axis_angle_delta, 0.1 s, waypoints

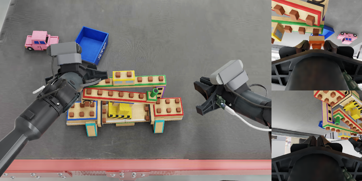R 323 -215 243, 68 48 -56, -58 82 1, 0. L 391 113 204, 69 -6 -72, -3 99 -12, 31. Camera -6 -4 840, 46 -5 -88, -4 -100 3

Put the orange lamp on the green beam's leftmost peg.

right position: -0.1 0.1 0.0; rotation: 0.82 0.37 0.43 0.4
left position: -0.1 0.1 -1.0; rotation: 0.49 0.78 0.38 0.6; gripper: 0.0
